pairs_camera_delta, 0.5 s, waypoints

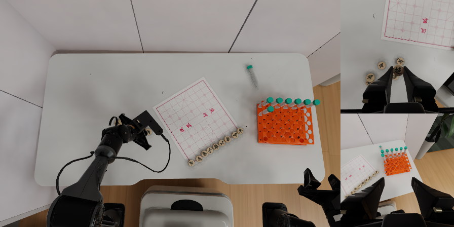R 442 185 642, 16 -56 81, 97 23 -3, 67. L -111 66 869, 24 0 97, 65 74 -17, 25. Camera 938, 0 -22 -98

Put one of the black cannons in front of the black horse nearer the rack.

R: position x=+0 y=+0 z=+0 rotation rx=+0.1 ry=-0.1 rz=+0.0 grip=+1 | L: position x=+216 y=-24 z=+7 rotation rx=-0.7 ry=+0.0 rz=+2.8 grip=-25
